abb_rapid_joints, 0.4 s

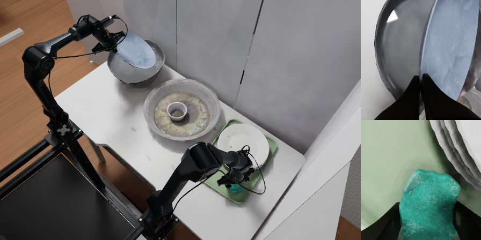R joints -23 115 -62 1 38 -84, 320 -429 19, 0 0 -100, 88 -47 0, 56. L joints 4 92 -81 5 61 -67, 388 347 262, 38 10 -92, 87 -38 32, 4. Camera -173 -561 1198, 42 37 -83, 66 -75 0
T_ROB_R: MoveAbsJ [-22.7,115.3,-62.0,0.9,38.5,-84.1], vmax, fine, tool0;
T_ROB_R: g_MoveTo 55.8;
T_ROB_L: MoveAbsJ [4.1,91.9,-81.4,5.4,60.8,-66.8], vmax, fine, tool0;
T_ROB_L: g_MoveTo 3.8;

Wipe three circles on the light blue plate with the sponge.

T_ROB_R: MoveAbsJ [-22.7,115.1,-62.1,0.9,38.6,-84.1], vmax, fine, tool0;
T_ROB_R: g_MoveTo 66.8;
T_ROB_L: MoveAbsJ [4.5,92.1,-81.0,6.6,61.5,-67.2], vmax, fine, tool0;
T_ROB_L: g_MoveTo 0.0;
